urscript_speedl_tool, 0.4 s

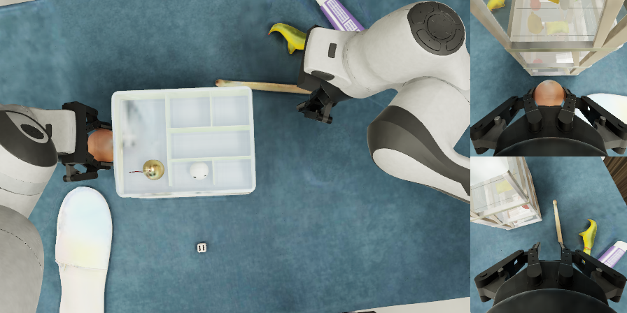R 127 888 190, -32 95 -4, 20 10 97, 40. L -240 940 104, 46 89 0, 3 -1 -100, 57. Camera 998, 0 100 9, 100 0 0

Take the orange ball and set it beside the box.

speedl(in_tool([-0.004, 0.034, 0.010, -0.08, -0.04, -0.13]), a=5) # right
rq_move(136) # right
speedl(in_tool([-0.013, 0.000, 0.024, 0.00, 0.00, 0.00]), a=5) # left
rq_move(204) # left
